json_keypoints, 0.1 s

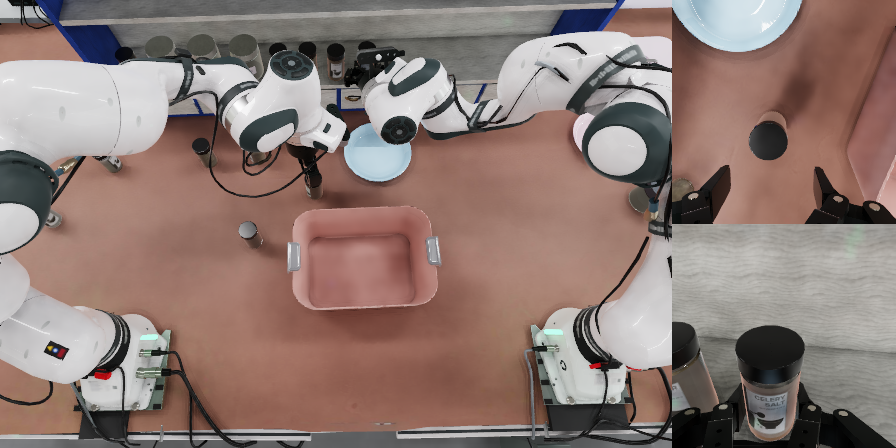R 678 -53 163, 88 14 -46, 15 -99 -1, 43. L 381 94 150, -3 -1 -100, -94 -34 3, 72. Camera -88 27 1045, 35 0 -94, -1 -100 -1
{"right": {"points": [573.2, -69.9, 218.8, 673.4, -21.9, 163.5, 683.1, -84.4, 163.1]}, "left": {"points": [384.0, 95.0, 269.7, 337.6, 78.5, 151.0, 424.1, 109.4, 148.4]}}

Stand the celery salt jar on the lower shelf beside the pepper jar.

{"right": {"points": [578.4, -65.4, 214.1, 682.2, -36.6, 160.1, 686.1, -59.9, 160.2]}, "left": {"points": [389.9, 84.2, 243.9, 348.7, 64.6, 123.9, 431.6, 103.5, 124.0]}}
